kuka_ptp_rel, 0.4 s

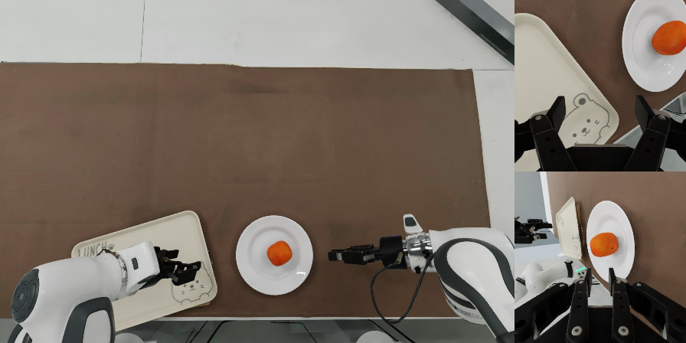R joints 11 -19 -12 -154 57 110 -40, 347 -213 139, -11 84 -54, 5 -53 -84, 27. L joints -9 -32 -18 -155 -47 127 25, 337 162 140, 1 -48 -87, -33 -83 45, 75. Camera 448 0 872, 16 -2 -99, 0 -100 2

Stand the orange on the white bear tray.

R: PTP_REL {A1 0.10, A2 4.70, A3 -0.57, A4 0.08, A5 1.97, A6 0.69, A7 -4.53}
R: GRIP(26.4)
L: PTP_REL {A1 -2.19, A2 3.28, A3 -5.61, A4 3.29, A5 0.44, A6 4.46, A7 -1.10}
L: GRIP(81.6)
